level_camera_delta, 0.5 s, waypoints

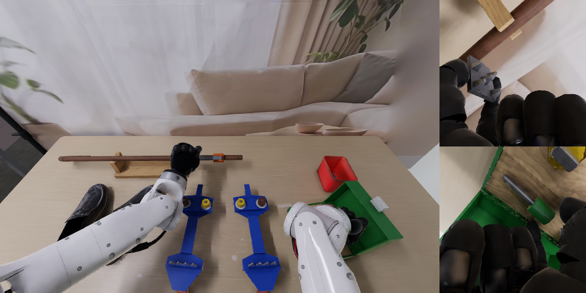R 332 582 209, -3 98 19, -98 0 -18, 32, tips -15 -128 202, 5 -170 205, -4 -124 120, -5 -129 104, 21 -117 96. L -101 512 443, 26 79 55, 0 -57 82, 30, tips -19 137 204, 3 170 193, -4 128 108, 4 136 94, 15 128 80. Camera 622, -1 72 70, 100 1 0

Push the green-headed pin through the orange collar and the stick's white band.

R501506502500500500481t509491496i506511494m500500500 L500500500500500500492t499500500i500501500l500500500
